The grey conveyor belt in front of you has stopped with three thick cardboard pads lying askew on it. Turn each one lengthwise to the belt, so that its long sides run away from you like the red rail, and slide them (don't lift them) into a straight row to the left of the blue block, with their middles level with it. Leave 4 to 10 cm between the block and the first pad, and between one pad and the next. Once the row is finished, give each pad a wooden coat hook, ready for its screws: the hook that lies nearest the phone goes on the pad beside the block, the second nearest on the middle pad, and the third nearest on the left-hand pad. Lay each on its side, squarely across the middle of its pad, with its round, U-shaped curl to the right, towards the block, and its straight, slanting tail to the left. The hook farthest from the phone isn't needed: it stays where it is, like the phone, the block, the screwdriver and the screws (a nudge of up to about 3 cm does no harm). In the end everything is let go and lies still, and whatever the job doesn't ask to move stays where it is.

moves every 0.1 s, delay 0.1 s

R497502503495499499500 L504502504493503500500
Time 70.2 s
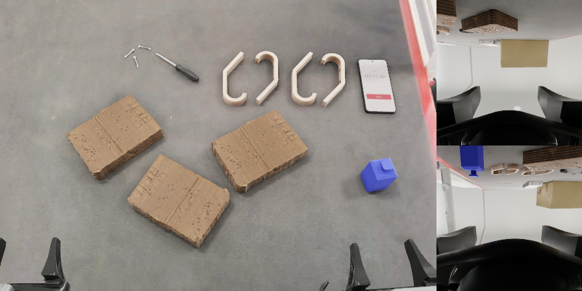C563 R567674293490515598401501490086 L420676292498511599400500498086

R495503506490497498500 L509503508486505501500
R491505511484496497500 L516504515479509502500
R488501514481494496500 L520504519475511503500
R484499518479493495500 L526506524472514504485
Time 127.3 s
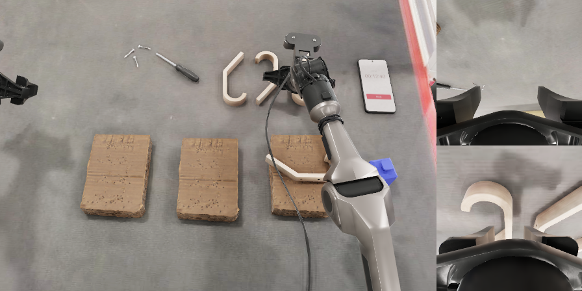C563 R547714405504586552400502505038 L392683376518581556405500530085

R496457514512498502500
R496453515513498502500
R497455514513499502500
R497459513512499502500
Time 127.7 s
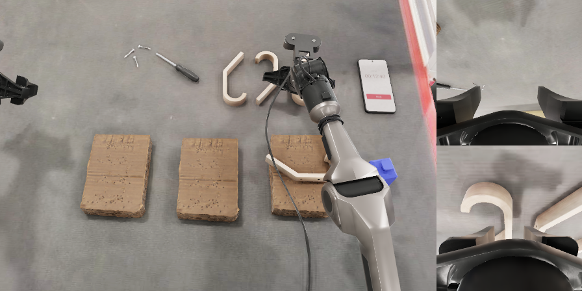C563 R547714405504585552400502505038 L392683376518581556405500530085

R497459513512499502500
R496456514513498502500
R496456514513498502500
R497456514513499502500
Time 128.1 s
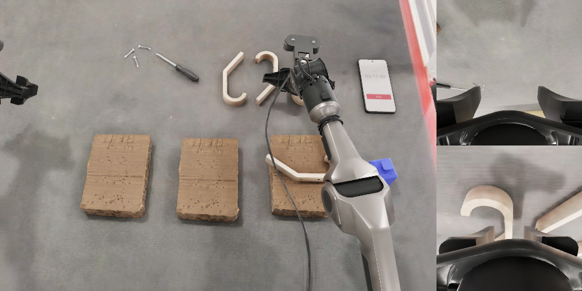C563 R547715405504586551400502504038 L392683376518581556405500530085

R497454515513499502500
R496453515513499502500
R496453515513499502500
R497455514512499502500
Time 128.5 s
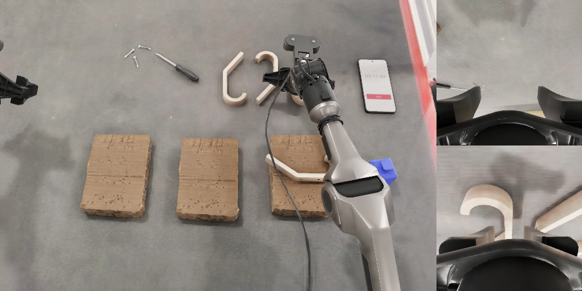C563 R547714405504586552400502505038 L392683376518581556405500530085

R496456514515498502500
R495456516517497503500
R494456520521497504500
R493453525525496505500
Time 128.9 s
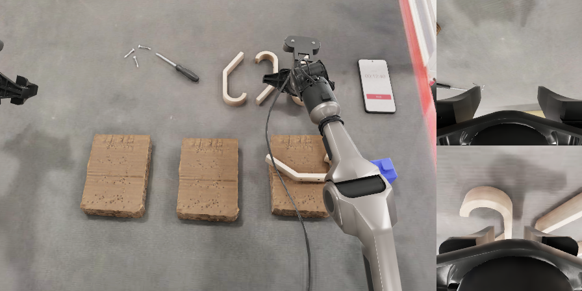C563 R546715405503585553400501503038 L392683376518581556405500530085

R494458526523497504500
R495465526520497503500
R497467523517498503500
R497471521515498503500
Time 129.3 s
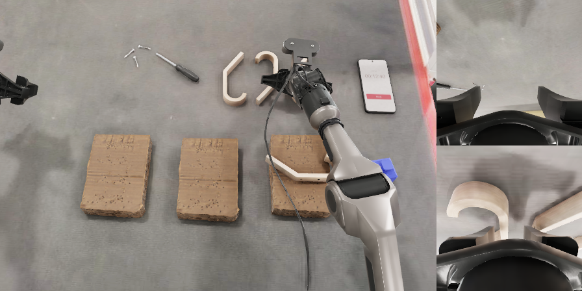C563 R545716408501579561400499502038 L392683376518581556405500530085

R497469518513498502462
R498464517513498502462
R498459516513498502477
R497459516513498502492
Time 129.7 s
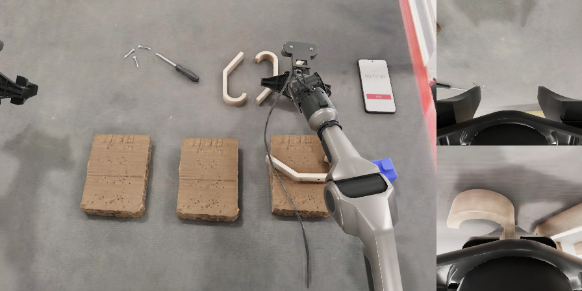C563 R545719409500579562400499502009 L392683376518581556405500530085

R497459516513498502492
R497459516513498503492
R497450515513499502492
R498440514513499502492
R497426508512498502492
R496413504512497502492
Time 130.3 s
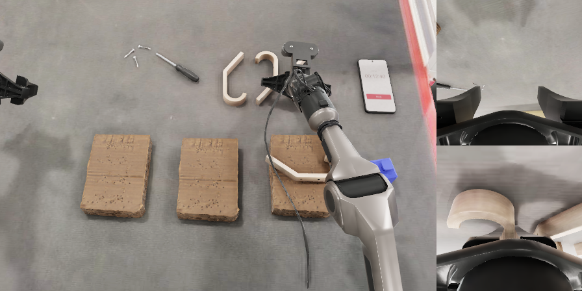C563 R546719409501579561400500502009 L392683376518581556405500530085

R495407501512496502492
R494408498512496502492
R494426501512496502492
R495442505512497502492
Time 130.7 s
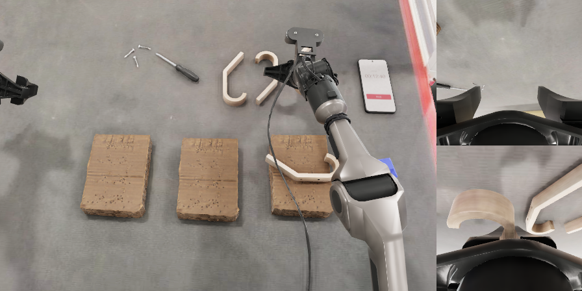C563 R546705406500579561400500501009 L392683376518581556405500530085

R494453508512498502492
R495457509511498502492
R495456509512498502492
R494455510512498502492
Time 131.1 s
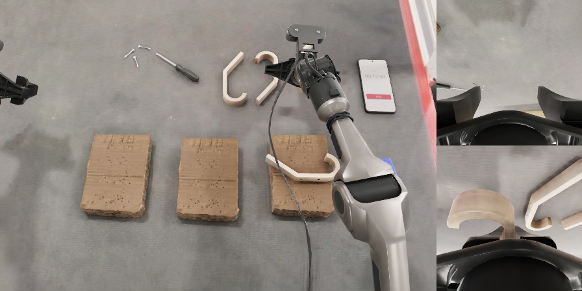C563 R546703405500580560400500500009 L392683376518581556405500530085

R494454511513498502492
R494454511513498503492
R494454511513498503492
R494454511513498502492
R494453511513498502492
R494453511513498503492
R494454511513498503492
R494454511513498502492
R494454511513498502492
R494454511513498503492
R494453511513498503492
R494454511513498502492
R494454511513498502492
R494454511513498503492
R494454511513498503492
R494454511513498502492
R494453511513498502492
R494454511513498503492
R494454511513498503492
R494454511513498502492
R494453511513498502492
R494454511513498503492
R494454511513498503492
R494453511513498503492
R494454511513498502492
R494454511513498502492
R494453511513498503492
R494454511513498503492
R494454511513498502492
R494453511513498502492
R494454511513498503492
R494454511513498503492
R494454511513498502492
R494454511513498502492
R494453511513498503492
R500500500500500500492
hold
R499493502
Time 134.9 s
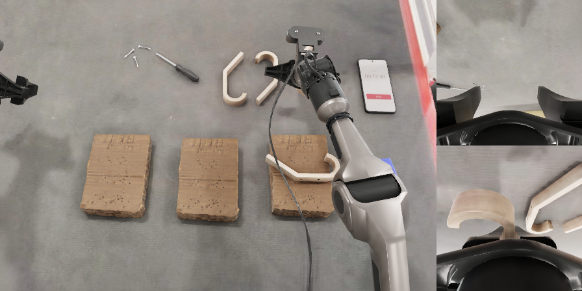C563 R546706404501582557400501501009 L392683376518581556405500530085

R497478507507499502492
R495465511510499503492
R495461513511499503492
R495461513511499503492
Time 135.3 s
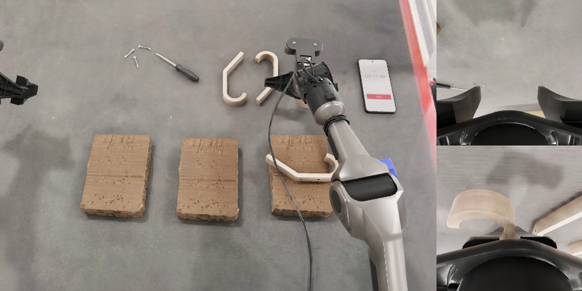C563 R547713401503586551400502501009 L392683376518581556405500530085

R495460513512499503492
R495461513512499503492
R495461514512498503492
R495460514512498502492
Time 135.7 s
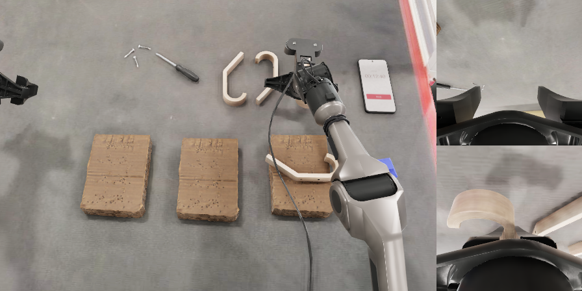C563 R547713401503586551400502501009 L392683376518581556405500530085

R495459514512498502492
R495459515512499503492
R495459515512499503492
R495459514512499503492
R495460513512498502492
R495461513512498502492
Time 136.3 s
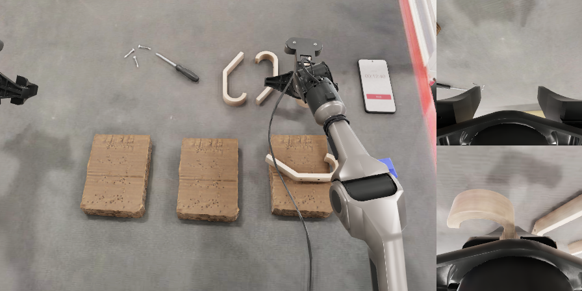C563 R547713401503586551400502501009 L392683376518581556405500530085

R495461513512499502492
R495460514512499503492
R495459514512498503492
R495459514512498502492
R495459514512498502492
R495459514512498502492
R495459514512499502492
R495459514512499502492
R495459514512498503492
R495459514512498502492
R495459514512498502492
R495459514512498502492
R495460514512499502492
R495459514512499502492
R495459514512498502492
R495459514512498502492
R496460514512498502492
R489459504511499502492
R482458494510499502492
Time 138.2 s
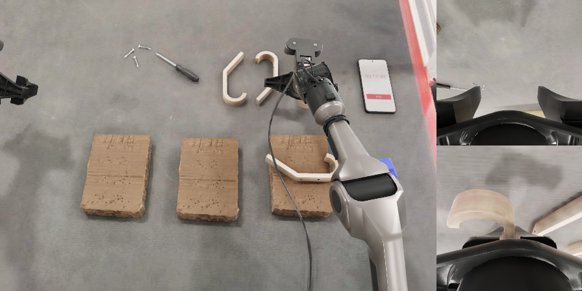C563 R547713401503586551400502501009 L392683376518581556405500530085

R469455477508493501492
R457450466508487501492
R450448460506477500492
R450451458503470500492
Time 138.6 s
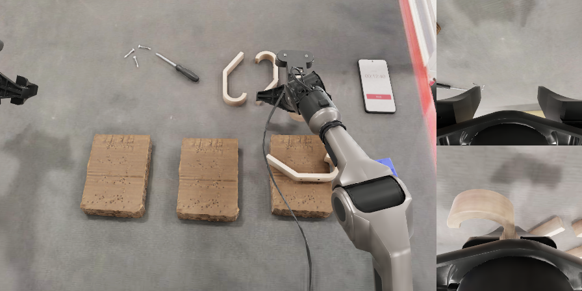C563 R540712388501589546400504495009 L392683376518581556405500530085

R451455460502465501492
R456460461501464502492
R459464461502463503492
R460467461502463504492
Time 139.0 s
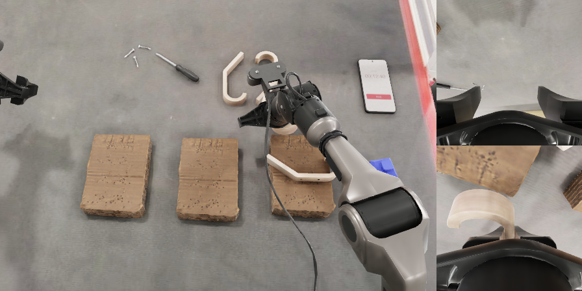C563 R526706372486592536409502459009 L392683376518581556405500530085

R460468462504463507492
R460469462505464509492
R460470462506464511492
R460471461506465513492
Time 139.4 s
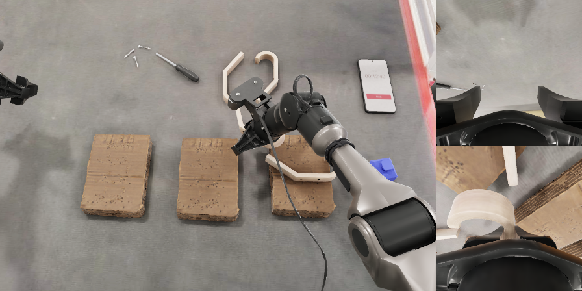C563 R515702358470593522433496426009 L392683376518581556405500530085

R460473460507465515492
R460474459508466517492
R460478459509467520492
R459481458509468521492
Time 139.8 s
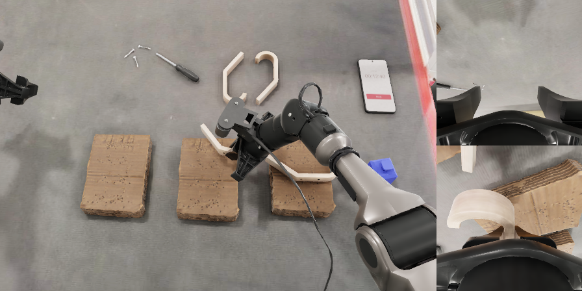C563 R505699344452587509469492405009 L392683376518581556405500530085

R465491465508475520492
R470498472506481518492
R479505484503490513492
R485510494502496510492
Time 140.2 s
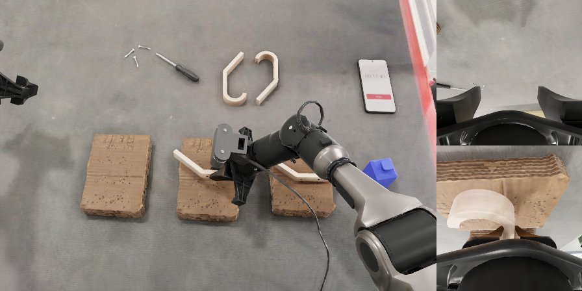C563 R497701333438579499498498400009 L392683376518581556405500530085

R489511500500501507492
R491509501500502506492
R491500501499502505530
R491494500499502506530
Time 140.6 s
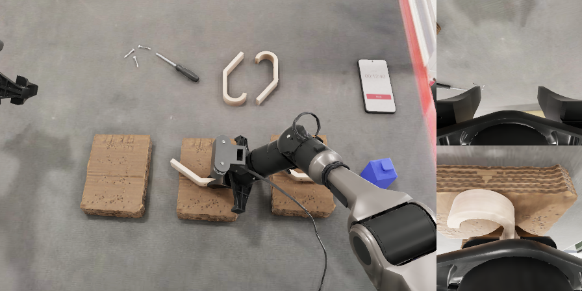C563 R496708332437578499501499400012 L392683376518581556405500530085

R491490500498502506522
R491489500498502506500
R491490499498502505500
R491490500498502505500
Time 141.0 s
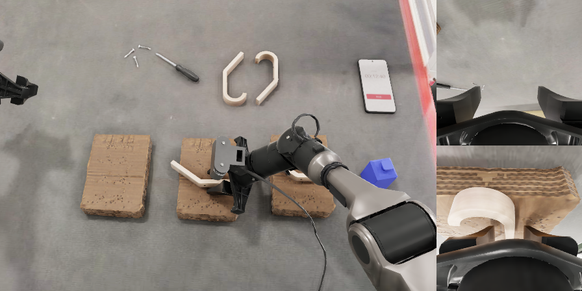C563 R496709332437577499501500400038 L392683376518581556405500530085

R492490500498502505500
R495478500498502506500
R497466500498502506500
R505457512498508502500
R511451526498514499500
R518457544499523496505
R521465554499529494505
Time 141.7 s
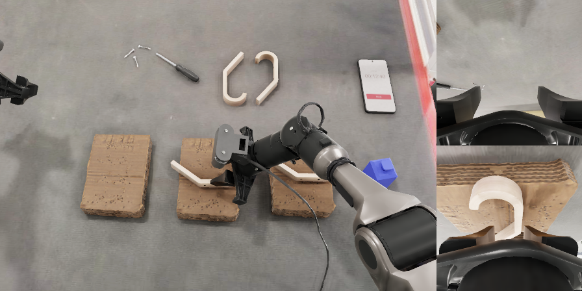C563 R499701337440580503493499400039 L392683376518581556405500530086

R523472560501533494506
R523477564502536495500
R523481566504537497505
R524481568507538499500
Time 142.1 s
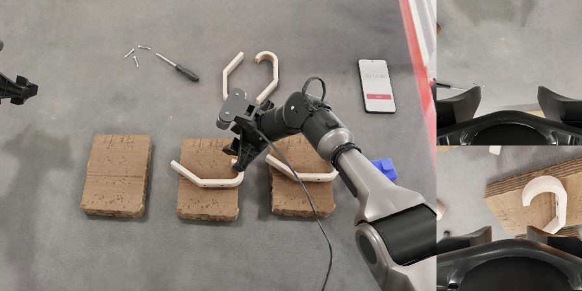C563 R507696354455587519463501407046 L392683376518581556405500530086

R524478570510538502500
R524475571512538504500
R523472572515537507500
R523469572518536509500
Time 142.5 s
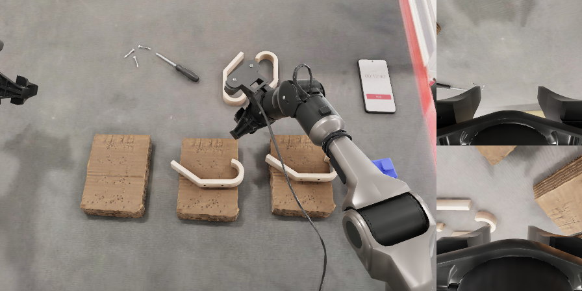C563 R516697372472588537431508428049 L392683376518581556405500530086

R523466572521534511500
R523462572523532513500
R522458571525530515500
R522454570527528517500
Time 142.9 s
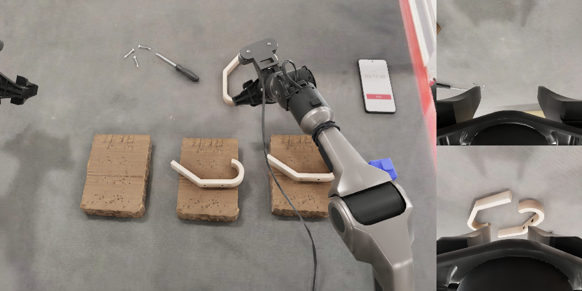C563 R524699391486582555409511460049 L392683376518581556405500530086

R520451564528524517500
R517449559529520517500
R514447551529516516500
R511445545528512515500
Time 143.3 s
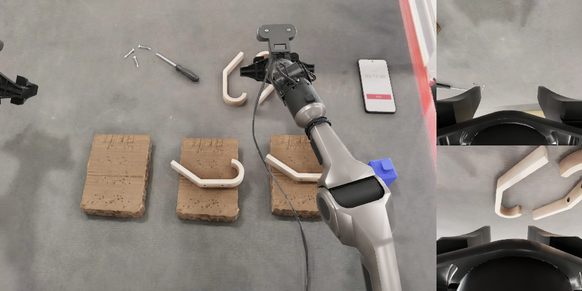C563 R531699409497571571400504491049 L392683376518581556405500530086

R505445532523506511500
R501445521519501507500
R497446513516498504500
R496445510515497503500
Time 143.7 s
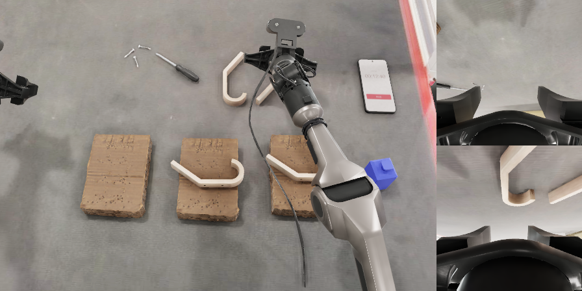C563 R534700416500563577400497502049 L392683376518581556405500530086

R496445510515497503500
R496445510515497502500
R496445510515497502500
R496446510515497502500
R495446509515497503500
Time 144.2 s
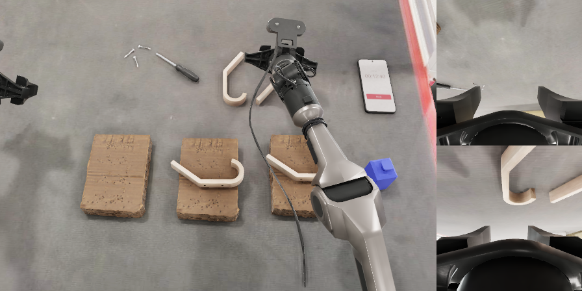C563 R535699416500563578400497503049 L392683376518581556405500530086

R495447509515497503500
R495447509514497503500
R495447509514496502500
R495446509514496502500
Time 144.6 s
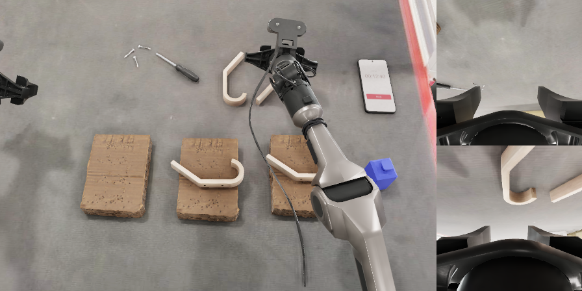C563 R535699417501562578400497503049 L392683376518581556405500530086

R495447508514496502500
R495447508514497503500
R495448508514497503500
R495447508514497503500
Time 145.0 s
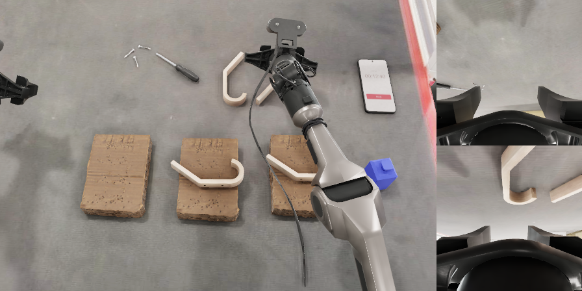C563 R535699417501562578400497503049 L392683376518581556405500530086

R495447508514496503500
R494446508514496502500
R494445509514496502500
R495444509514497503500
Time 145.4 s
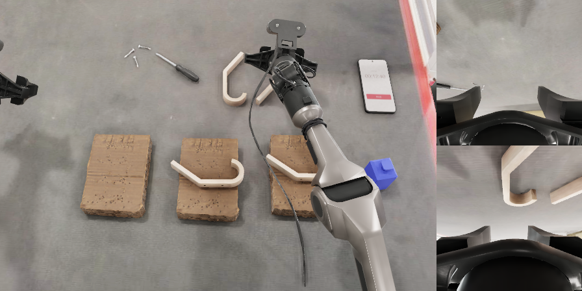C563 R535700416501563578400497503049 L392683376518581556405500530086

R495444508514497503500
R495448508513497503500
R495449507513497503500
R495448507513497503500
R495449507513497503500
R495448507513497502500
R495448507513497503500
R496448507513497503500
R495448507513497503500
R495448507513497503500
R495448508513497503500
R500500500500500500500
hold
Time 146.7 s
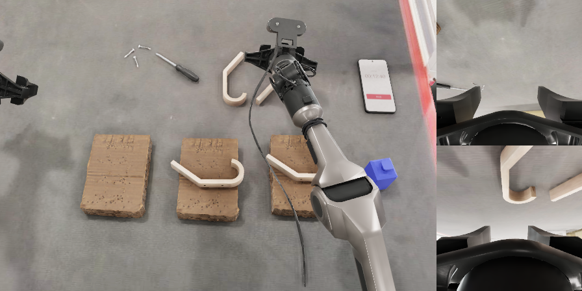C563 R535700417501562578400497503049 L392683376518581556405500530086

R499491502
R496473506507498502500
R493457509511497503500
R493452510512497503500
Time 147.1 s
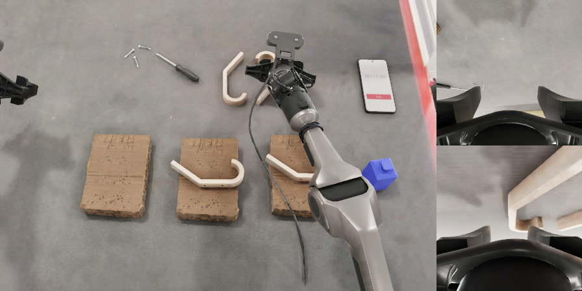C563 R536711414504570571400500506049 L392683376518581556405500530086

R493452510512497503500
R493452510512497502500
R493452510512497502500
R493452510512497503500
R493451510512497503500
R493451510512497503500
R493451510513497502500
R493451510513497502500
R493451511513497502500
R492449511513496503500
R492448511513496503500
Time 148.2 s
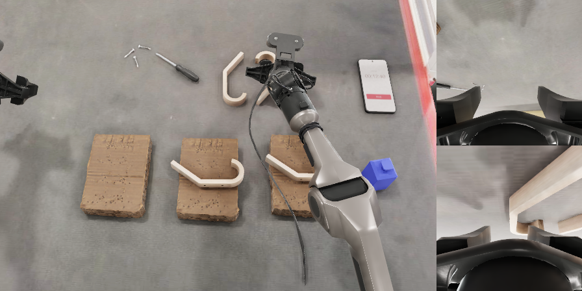C563 R537712413504571571400500506049 L392683376518581556405500530086

R492448511513496503500
R492448512513496503500
R492448512513496502500
R493447512514497503500
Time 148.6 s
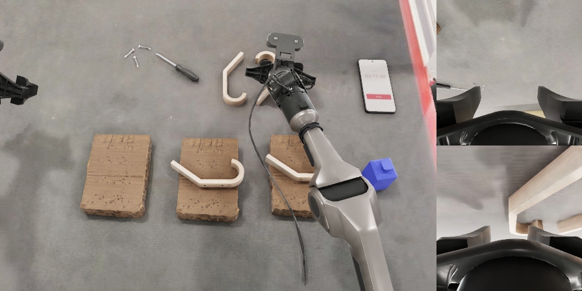C563 R536712413504571571400500506049 L392683376518581556405500530086

R494449511513497502500
R494451510513497503500
R493451511513497502500
R493450511513497502500
